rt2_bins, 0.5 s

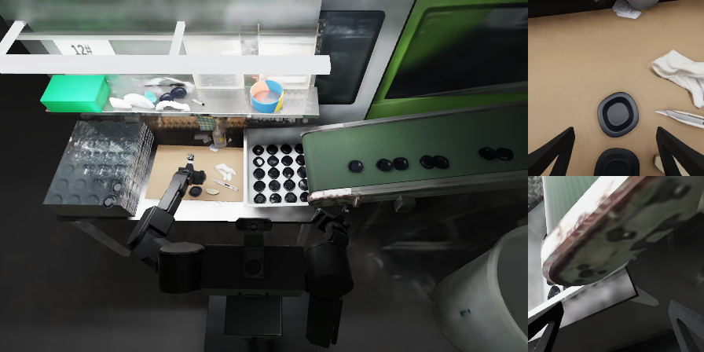R 295 -281 201, 78 3 -62, -30 -86 -41, 99. L 552 328 86, 61 -9 -79, -16 -99 -1, 76. Camera -182 -37 1367, 49 2 -87, 2 -100 -1

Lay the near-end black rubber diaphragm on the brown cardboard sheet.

0 128 128 128 128 128 128 2 126 128 130 127 128 128 57
